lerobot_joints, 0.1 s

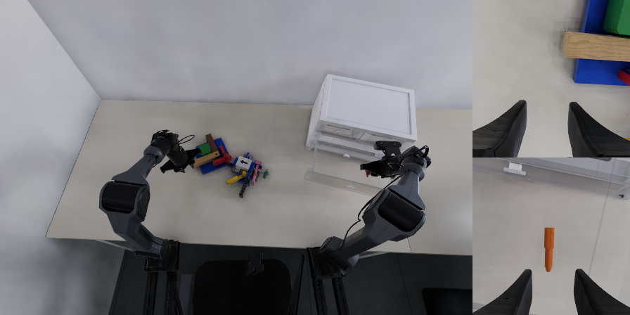R joints -46 99 -68 12 54 -42, 301 -491 138, 25 0 -97, -5 -100 -1, 32. L joints -10 98 -61 -9 54 -30, 314 233 106, 5 -12 -99, 48 -87 13, 32. Camera -93 13 992, 46 2 -89, 3 -100 -1
{"right_j1.pos": -46.0, "right_j2.pos": 98.7, "right_j3.pos": -67.8, "right_j4.pos": 12.4, "right_j5.pos": 54.0, "right_j6.pos": -42.3, "right_grip.pos": 33, "left_j1.pos": -10.2, "left_j2.pos": 98.4, "left_j3.pos": -60.9, "left_j4.pos": -8.9, "left_j5.pos": 53.8, "left_j6.pos": -29.9, "left_grip.pos": 33}

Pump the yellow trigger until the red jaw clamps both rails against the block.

{"right_j1.pos": -46.0, "right_j2.pos": 98.7, "right_j3.pos": -67.8, "right_j4.pos": 12.4, "right_j5.pos": 54.0, "right_j6.pos": -42.3, "right_grip.pos": 33, "left_j1.pos": -15.9, "left_j2.pos": 100.9, "left_j3.pos": -63.8, "left_j4.pos": -6.5, "left_j5.pos": 55.1, "left_j6.pos": -28.1, "left_grip.pos": 44}
